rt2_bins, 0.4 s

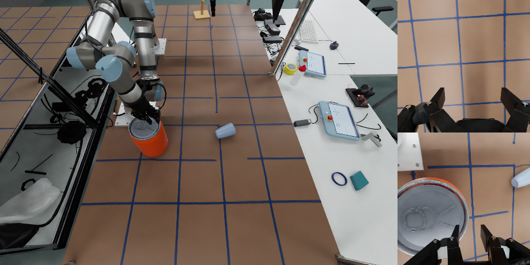R 210 -638 270, 24 -2 -97, 97 -6 24, 36. L 532 207 347, 13 -1 -99, -6 -100 1, 89. Camera 418 -1071 911, 0 50 -87, 100 -1 0

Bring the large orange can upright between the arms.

0 136 129 90 128 128 129 151 128 128 128 128 128 128 0
